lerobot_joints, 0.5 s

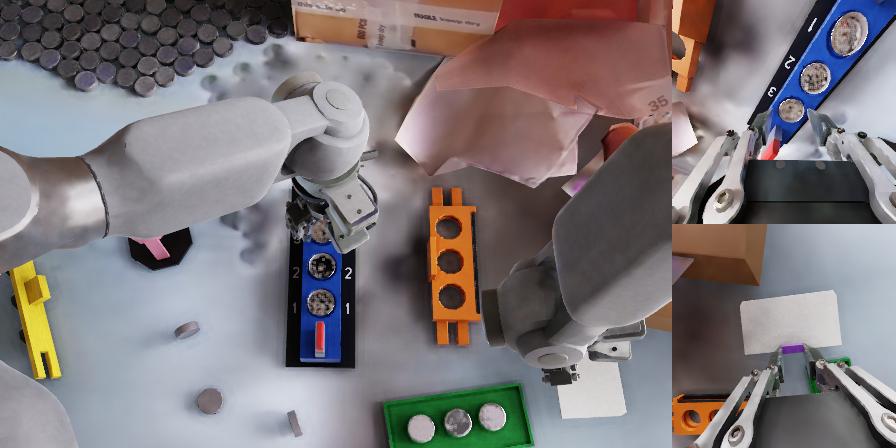R joints -118 -77 41 133 -78 33 -13, 214 -274 57, -5 -31 -95, -99 14 1, 30. L joints 147 78 -93 -85 -6 -2 63, 454 -7 55, 0 0 -100, -34 94 0, 50. Camera 118 44 1002, 34 -7 -94, -20 -98 0
{"right_j1.pos": -117.6, "right_j2.pos": -76.6, "right_j3.pos": 41.2, "right_j4.pos": 133.1, "right_j5.pos": -78.1, "right_j6.pos": 33.2, "right_j7.pos": -13.3, "right_grip.pos": 34, "left_j1.pos": 147.3, "left_j2.pos": 78.2, "left_j3.pos": -92.7, "left_j4.pos": -84.7, "left_j5.pos": -6.0, "left_j6.pos": -2.4, "left_j7.pos": 63.0, "left_grip.pos": 57}

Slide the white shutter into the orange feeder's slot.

{"right_j1.pos": -116.1, "right_j2.pos": -73.4, "right_j3.pos": 42.1, "right_j4.pos": 127.9, "right_j5.pos": -61.1, "right_j6.pos": 34.2, "right_j7.pos": -12.3, "right_grip.pos": 0, "left_j1.pos": 146.1, "left_j2.pos": 77.1, "left_j3.pos": -96.5, "left_j4.pos": -85.0, "left_j5.pos": -13.2, "left_j6.pos": 2.6, "left_j7.pos": 65.2, "left_grip.pos": 82}
